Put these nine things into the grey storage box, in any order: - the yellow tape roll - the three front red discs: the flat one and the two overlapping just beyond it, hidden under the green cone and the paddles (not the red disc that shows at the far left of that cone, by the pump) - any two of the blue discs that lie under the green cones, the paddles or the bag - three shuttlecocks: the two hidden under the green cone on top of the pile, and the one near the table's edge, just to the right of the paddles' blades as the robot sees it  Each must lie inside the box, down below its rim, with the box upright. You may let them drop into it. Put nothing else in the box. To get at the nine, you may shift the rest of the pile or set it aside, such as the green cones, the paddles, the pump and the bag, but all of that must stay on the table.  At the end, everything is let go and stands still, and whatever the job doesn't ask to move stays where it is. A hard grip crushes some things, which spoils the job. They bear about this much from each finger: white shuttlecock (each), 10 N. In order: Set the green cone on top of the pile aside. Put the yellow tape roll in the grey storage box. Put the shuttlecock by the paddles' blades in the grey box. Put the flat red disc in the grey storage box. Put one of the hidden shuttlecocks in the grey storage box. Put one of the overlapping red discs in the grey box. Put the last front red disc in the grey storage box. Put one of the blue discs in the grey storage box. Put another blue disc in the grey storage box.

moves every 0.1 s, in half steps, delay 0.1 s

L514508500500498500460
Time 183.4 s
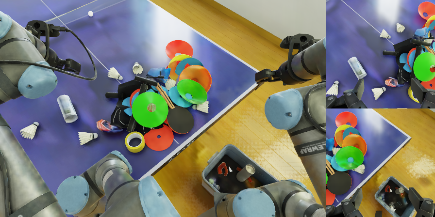C556 R599631368502588547600500495088 L418627374501588547600502494088

L528516499500496500460
L566538499498490501460
L592552499498486504460
L622568499498484504460
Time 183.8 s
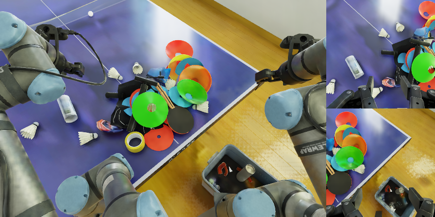C556 R599631368502588547600500495088 L428633374498588547600502500045

L629572499498482504460
L637578499498480504471
L637578499498480504486
L635578498498482504500
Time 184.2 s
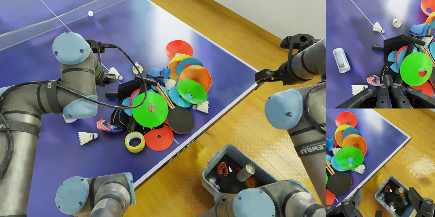C556 R599631368502588547600500495088 L452647373490589545599505512000

L634578499497482502500
L635578500498480504500
L635576500498480504500
L627580503498482504500
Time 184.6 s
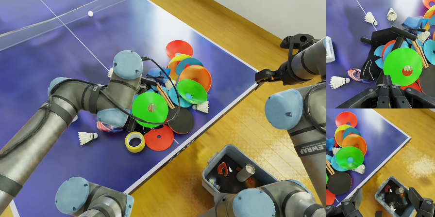C556 R599631368502588547600500495088 L477661373483589541597508524000

L617586507497482502500
L575598521498488501500
L540606534500492500500
L504586533
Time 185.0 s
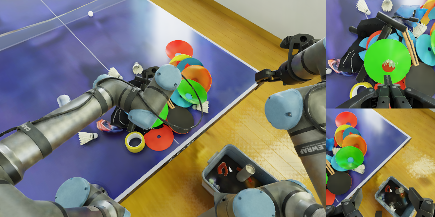C556 R599631368502588547600500495088 L492679376479590539594509531000

L496560524
L493524511
L498512504
hold
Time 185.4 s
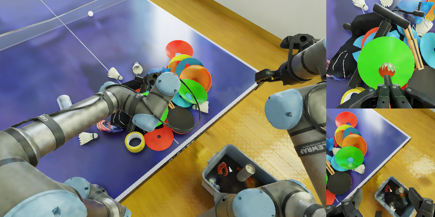C556 R599631368502588547600500495088 L492686379478590538594509532000

hold
L500516507
L497532514
L494548520
L493554523
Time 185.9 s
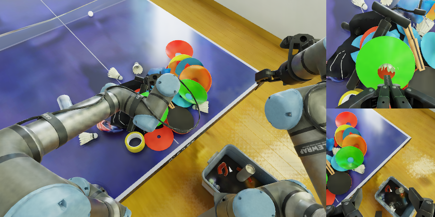C556 R599631368502588547600500495088 L491691381478590538594509532000

L492552521
L490544518
L491534515
L492530514
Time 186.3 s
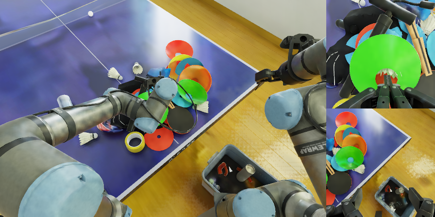C556 R599631368502588547600500495088 L490699384478590538594509532000

L495518508498500501540
L498508504498500501540
L498500501498500501540
L499500503500500500532
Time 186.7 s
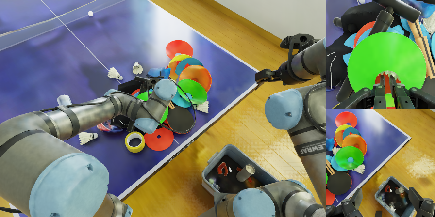C556 R599631368502588547600500495088 L490702385478590538594510532016

L498500501500500500530
L501498502500500500529
L500500500500500500529
L500500500500500500529
L498500501500500500529
L499498503500500500529
L501498502500500500529
L500498500500500500529
L500500500500500500529
L498500501500500500529
L498500501500500500529
L502480499500500500529
L502462496500500500529
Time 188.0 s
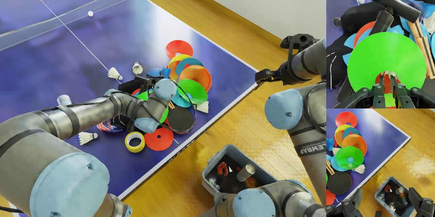C556 R599631368502588547600500495088 L489701385478590537594510532016

L504426495502500499529
L501404494502498499529
L482396504498494497529
L460406516497490495529
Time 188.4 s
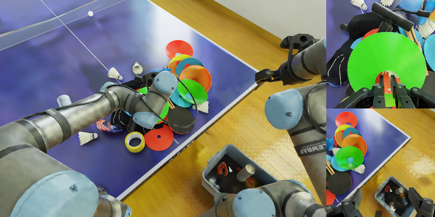C556 R599631368502588547600500495088 L489686384478590537594509533016

L416444543494482490529
L387474561493476488529
L361502576490472488529
L359508577490472488529
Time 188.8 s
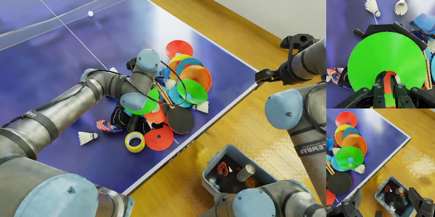C556 R599631368502588547600500495088 L468680395480594528588504547016

L356514579489472486529
L357514580489470486529
L357514580489470486529
L359516579489472486529
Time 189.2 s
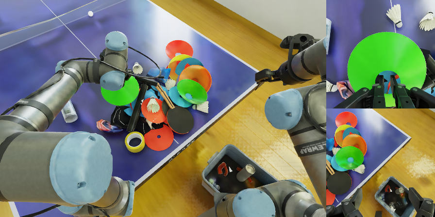C556 R599631368502588547600500495088 L445682408484597519579501561016

L356514579489472486529
L356514579489472486529
L357514580489470486529
L357516580489470486529
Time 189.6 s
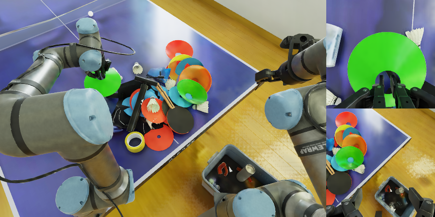C556 R599631368502588547600500495088 L419685423490599510567499574016

L359518579489470486529
L357520578489472486529
L381546566491476489529
L401572553492480491529
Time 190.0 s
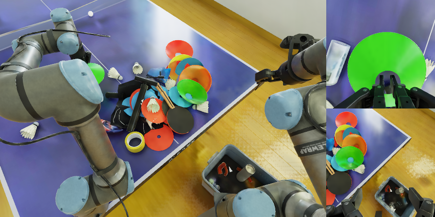C556 R599631368502588547600500495088 L393689437498600502553500585016

L447614529497488495529
L468636517498494497529
L495626503500498500529
L496600500500500500529
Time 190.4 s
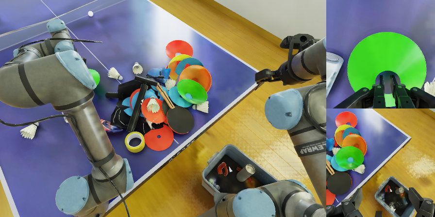C556 R599631368502588547600500495088 L386712441500600499548500588016

L499562498500500500529
L499548498500500500529
L498522501500500500484
L498510501500500500484
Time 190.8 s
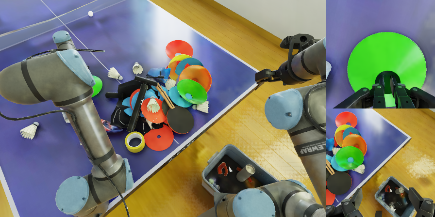C556 R599631368502588547600500495088 L386721441500600500548500588016

L498502501500500500484
hold
L500500500500500500487
hold
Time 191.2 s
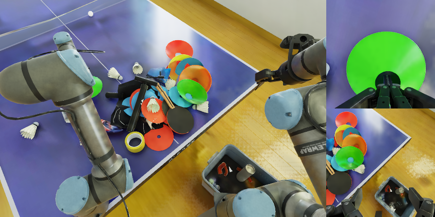C556 R599631368502588547600500495088 L386721441500600500548500588000

hold
hold
L500500500
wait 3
R485508498497498499460 L500484500
